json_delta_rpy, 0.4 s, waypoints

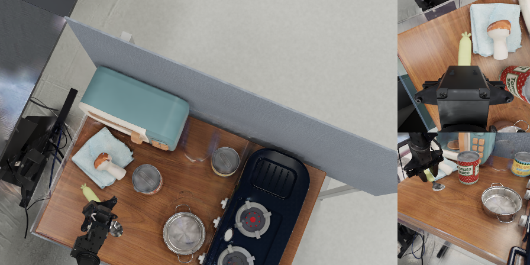R 293 121 68, 20 25 -95, 92 -39 10, 20. Camera 356 -100 1444, 14 7 -99, 42 -91 0

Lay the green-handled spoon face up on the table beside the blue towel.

{"arm": {"position": {"x": -18.5, "y": 33.9, "z": -27.8}, "rotation": {"roll": 0.5, "pitch": -0.5, "yaw": 5.1}, "grip": 0.00}}
